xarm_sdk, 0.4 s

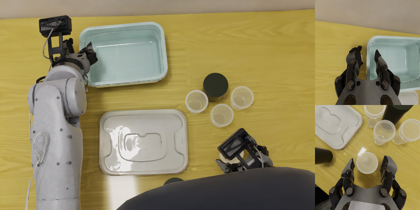R 280 -165 49, 59 38 -72, 54 -84 0, 79. L 585 171 75, 72 -12 -69, -3 -99 14, 34. Camera 186 29 1008, 24 -3 -97, -13 -99 0
right.set_servo_cartesian([279.7, -164.7, 49.1, 180.0, -44.0, 32.7])
right.set_gripper_position(555)
left.set_servo_cartesian([584.5, 170.7, 74.7, 168.4, -45.5, 6.6])
left.set_gripper_position(243)

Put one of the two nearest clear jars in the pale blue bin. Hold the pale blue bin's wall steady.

right.set_servo_cartesian([280.5, -163.7, 46.4, 180.0, -44.0, 32.7])
right.set_gripper_position(176)
left.set_servo_cartesian([584.4, 170.5, 71.5, 167.8, -45.0, 6.9])
left.set_gripper_position(0)
